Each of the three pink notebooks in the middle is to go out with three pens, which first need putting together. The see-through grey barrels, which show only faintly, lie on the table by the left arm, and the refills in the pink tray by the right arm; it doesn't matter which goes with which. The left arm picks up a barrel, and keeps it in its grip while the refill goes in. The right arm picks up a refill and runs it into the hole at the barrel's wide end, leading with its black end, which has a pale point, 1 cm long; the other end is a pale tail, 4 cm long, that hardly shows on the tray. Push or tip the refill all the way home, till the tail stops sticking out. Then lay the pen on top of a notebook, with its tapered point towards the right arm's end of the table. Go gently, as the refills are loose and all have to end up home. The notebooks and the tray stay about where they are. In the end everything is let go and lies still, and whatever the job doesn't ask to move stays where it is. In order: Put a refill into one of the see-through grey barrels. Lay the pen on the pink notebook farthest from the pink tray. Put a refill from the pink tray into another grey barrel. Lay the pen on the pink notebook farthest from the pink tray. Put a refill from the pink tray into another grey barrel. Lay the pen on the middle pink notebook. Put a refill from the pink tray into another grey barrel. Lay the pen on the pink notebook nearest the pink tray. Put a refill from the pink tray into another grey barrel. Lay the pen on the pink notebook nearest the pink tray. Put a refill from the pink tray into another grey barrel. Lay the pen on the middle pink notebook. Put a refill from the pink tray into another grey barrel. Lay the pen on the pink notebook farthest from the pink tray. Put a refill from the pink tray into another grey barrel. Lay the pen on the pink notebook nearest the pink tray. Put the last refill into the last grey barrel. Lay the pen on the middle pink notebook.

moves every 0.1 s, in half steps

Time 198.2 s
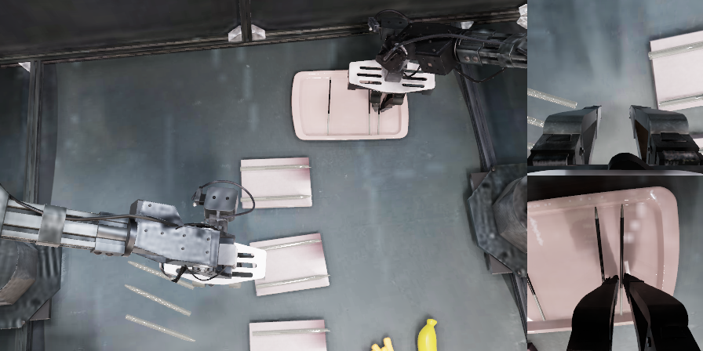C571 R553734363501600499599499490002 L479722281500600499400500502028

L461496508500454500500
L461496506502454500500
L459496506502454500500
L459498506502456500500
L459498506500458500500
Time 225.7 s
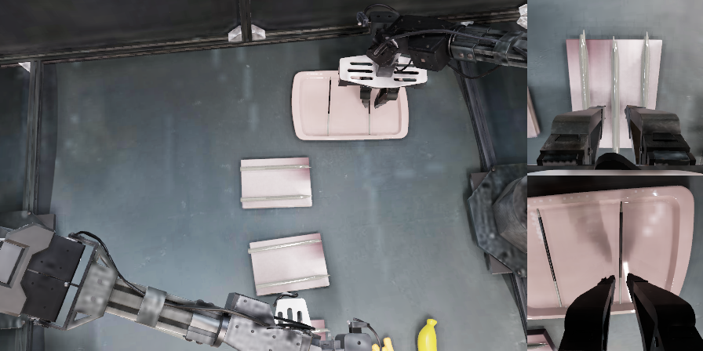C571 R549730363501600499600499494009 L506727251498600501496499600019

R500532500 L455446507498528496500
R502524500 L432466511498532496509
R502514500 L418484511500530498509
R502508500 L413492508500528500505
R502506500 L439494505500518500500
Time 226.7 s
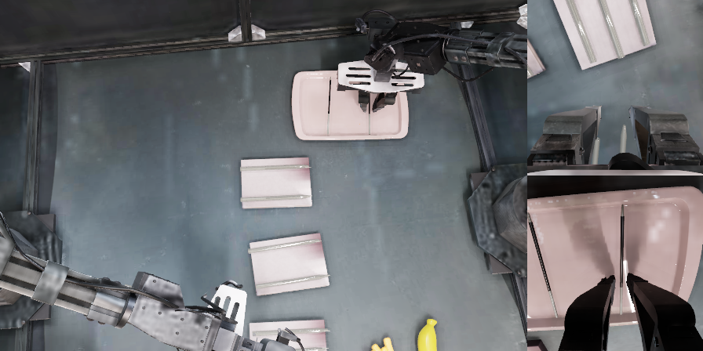C571 R549734363501600499600499493009 L479722255500600500529500596028

L422508511
L418508513
L431508508
L441510507
L447510508
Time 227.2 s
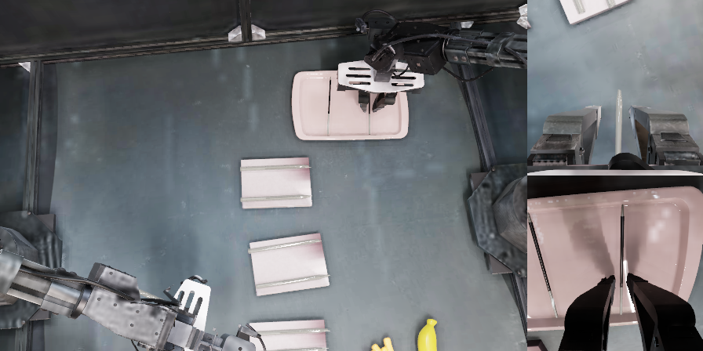C571 R549734363501600499600499493009 L466722257501600500531500595028

L451510507
L457510505
L463512504
L467510504
L473510505
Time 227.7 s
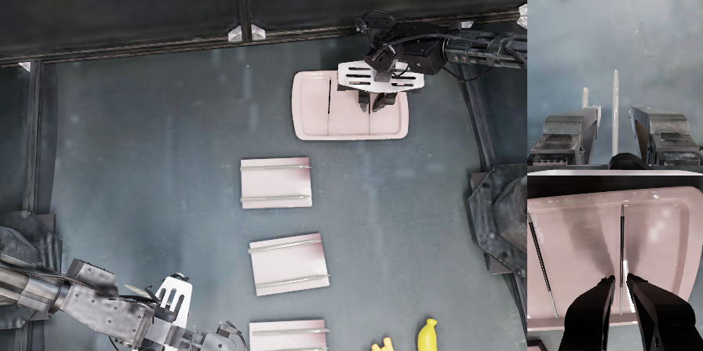C571 R549734363501600499600499493009 L460723258502600500531500595028

R502502500500500500490 L473510505
R502502500500500500490 L473510503
L472510503
L475510503
L482510502
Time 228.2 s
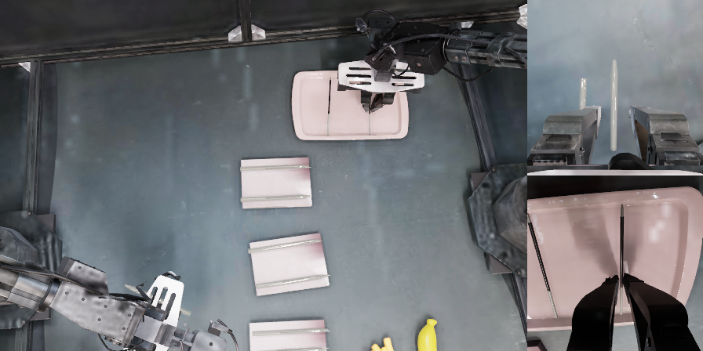C571 R549734363501600499600499493002 L457723258502600500531500595028

L486510502
L488510503
L488508501
L488508501
L492506501
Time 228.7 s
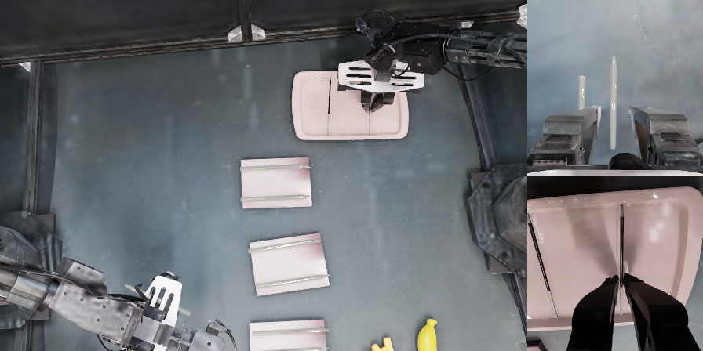C571 R549734363501600499600499493002 L456724258501600500531500595028

L494506501
L496504502
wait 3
R498498502 L496502500
R498494502502500502498 L492504501
R493480507506500505498 L490514503
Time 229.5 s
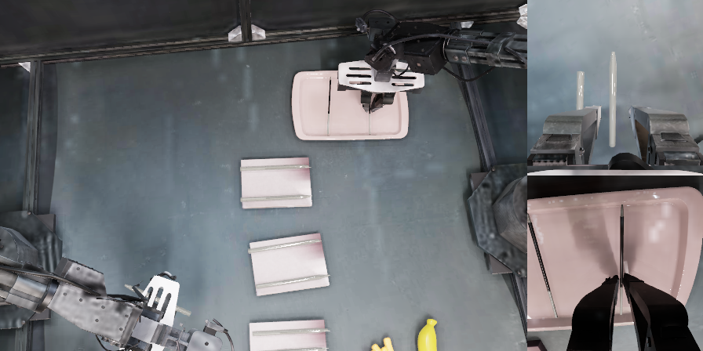C571 R549734363501600499600499493002 L454725259500600500531500595028

R489466511507500509498 L486524502
R483452508507502513498 L490534501
R479442504504502517498 L492544501
R476436483493502525498 L496540500
R472432465483502530498 L498534500
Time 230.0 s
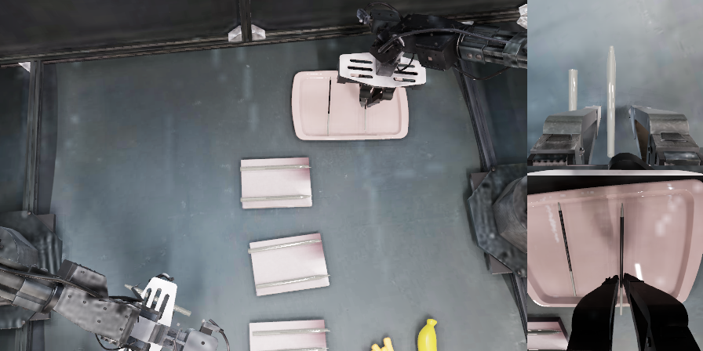C571 R545725361490599498599510492002 L453732259501600500531500595028

R475434451477502530498 L498522500
R474438443475502527498 L498512502
R478444443477502524498 L498506500
R476444441479502522498 L498506502
R477442439480500520498 L500504502
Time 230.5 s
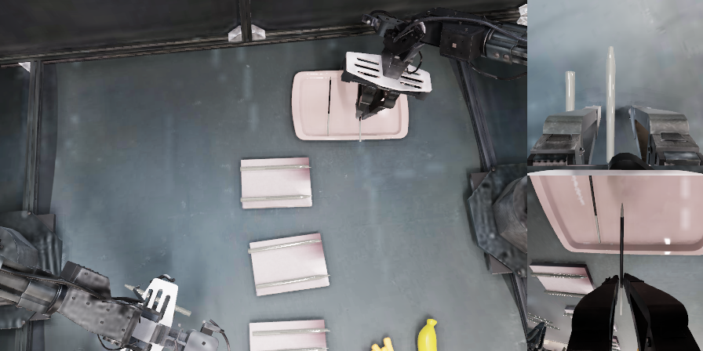C571 R539714349472594481596526486002 L453734259501600500531500595028

R476446441482498518498 L500504500
R475446437488498515498 L500504500
R475444437495498509498 L498504502
R477448439497498506498 L498504502
R485464458 L500504500
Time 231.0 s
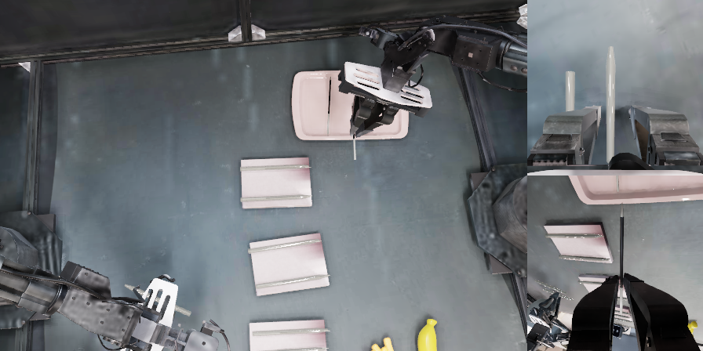C571 R535704336466590474594531484002 L453734259501600500531500595028

R487468468 L500504500
R487468472 L498504502
R487468472 L498504502
R487470476 L500504500
R486470482 L500504500
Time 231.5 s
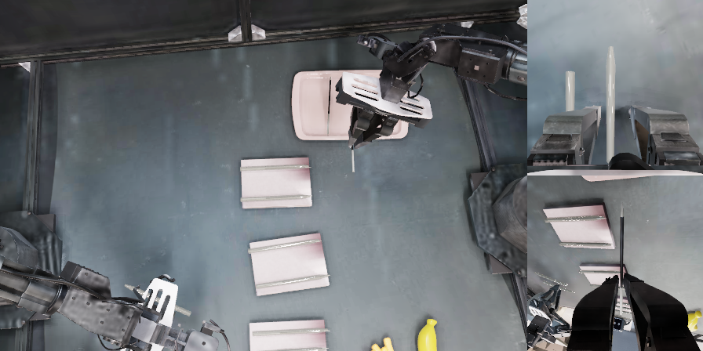C571 R533701330466590474594530483002 L453734259501600500531500595028

R487472487502496504498 L498504502
R489476493 L498504502
R491478493 L500504500502502500472
R489476491 L500504500502502500472
R489474489 L498502502502500502485
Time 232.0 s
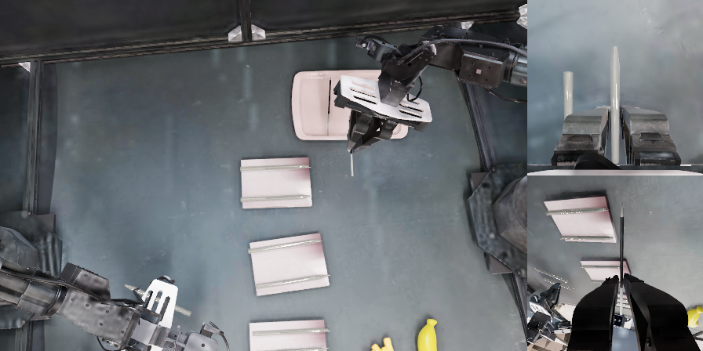C571 R532699328466590473594530484002 L453734258501600500531500595007

R489476491 L498502502502500502494
R491480495504498504498 L500502504500500502494
R492482499 L500502504500500502494
R492482501 L500502504
R492484501 L500502502
